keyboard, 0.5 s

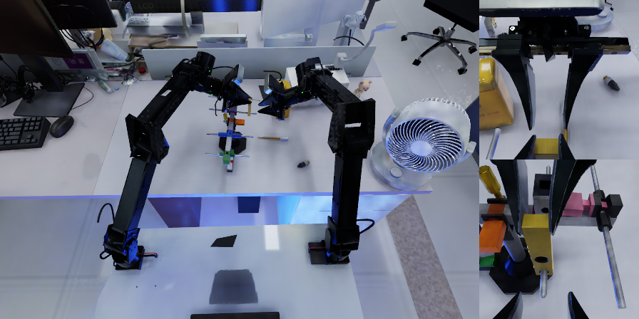R 68 687 662, -86 51 7, 10 2 99, 31. L 21 651 663, 92 39 -9, -9 -1 -100, 15. Camera 835, -1 84 54, 100 1 0

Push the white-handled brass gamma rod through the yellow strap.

R> d62 f26 s6 e1 l8 z6 L> a1 w1 x15
